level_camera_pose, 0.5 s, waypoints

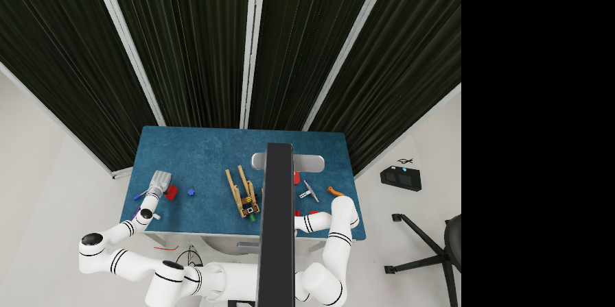R 233 1148 421, 19 98 -1, -22 5 97, 65, tips -9 61 134, -8 144 141, -15 90 84, -33 89 79, -52 94 76. L -302 1170 439, 4 100 -4, 9 3 100, 39, tips -7 63 136, -5 124 143, 5 84 86, 23 85 82, 42 91 79. Camera 1268, 1 88 48, 100 -1 0
R558787355519598499478505597065t500500500i500500500m500500500r500500500l500500500 L425792360504600496509503600039t500500500i500500500m500500500r500500500l500500500

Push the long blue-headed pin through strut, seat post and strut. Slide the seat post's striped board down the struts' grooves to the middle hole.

R562796360508600501498500600072t500501500 L392798354514599507457500590047
